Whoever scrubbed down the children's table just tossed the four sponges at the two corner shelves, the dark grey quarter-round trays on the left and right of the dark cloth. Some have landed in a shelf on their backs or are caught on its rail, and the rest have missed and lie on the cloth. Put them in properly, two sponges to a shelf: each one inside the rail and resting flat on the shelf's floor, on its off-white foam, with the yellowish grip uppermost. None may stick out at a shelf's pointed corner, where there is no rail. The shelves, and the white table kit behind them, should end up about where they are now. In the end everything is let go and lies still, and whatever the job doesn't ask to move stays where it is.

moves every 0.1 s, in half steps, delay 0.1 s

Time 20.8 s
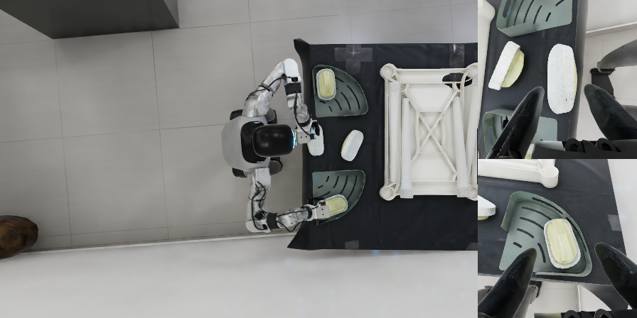C593 R572968186573568503513491401077e499945176 L559974262533580449406533490055e531932326

L494504499
L496502498
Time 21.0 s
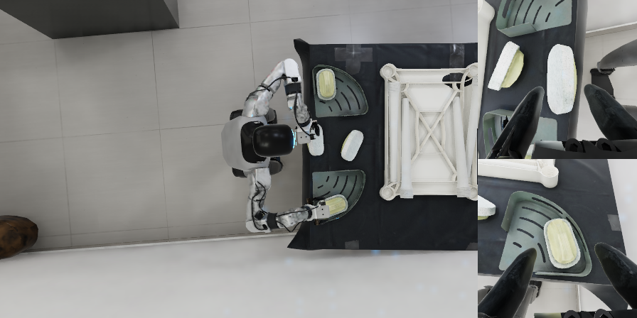C593 R572968186573568503513491401077e499945176 L558974261533580449406533491055e531932326

hold
hold
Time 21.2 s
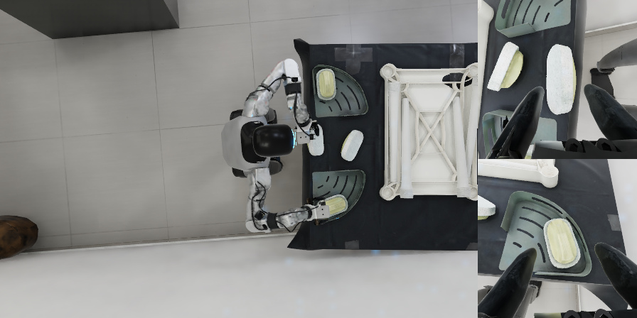C593 R572968186573568503513491401077e499945176 L558975261533580449406533491055e531932326

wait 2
L505510497501500497500
L508520495499500496500
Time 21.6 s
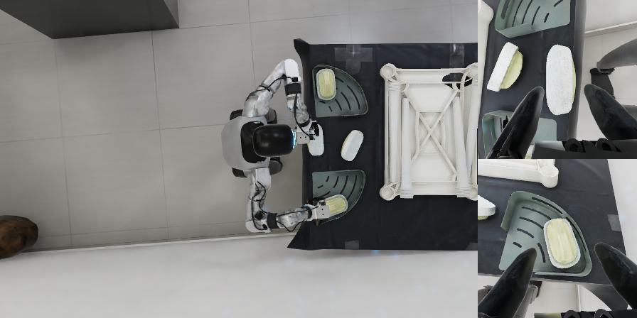C593 R572968186573568503513491401077e499945176 L558975261533580449406533492055e531932326

L518542488
L528558484
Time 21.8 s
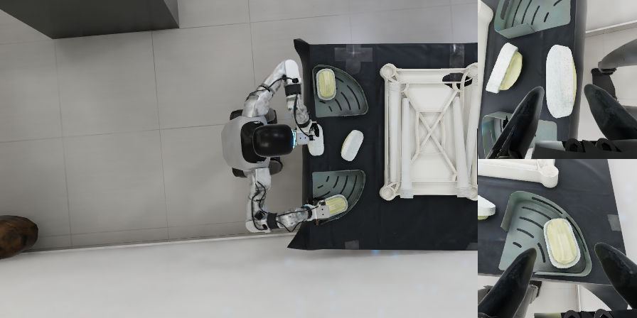C593 R572968186573568503513491401077e499945176 L559977260534579449406534492055e532934325

L529556486
L523546492
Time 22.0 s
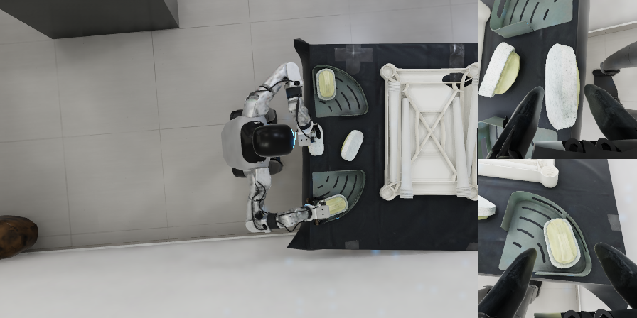C593 R572968186573568503513491401077e499945176 L561982258534579449407535491055e532936323

L512526497
L504512499
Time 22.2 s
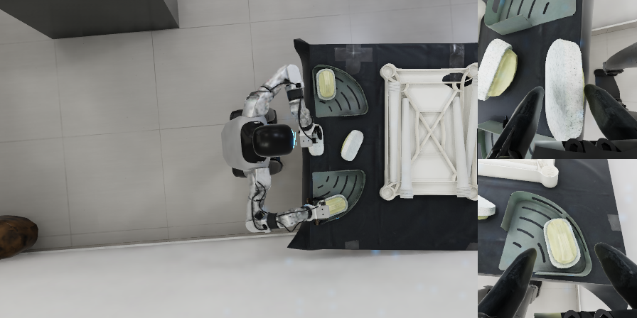C593 R572968186573568503513491401077e499945176 L563985258534579449407535491055e533938322

L503504501500502500460
Re497490495 L504502499498502501460
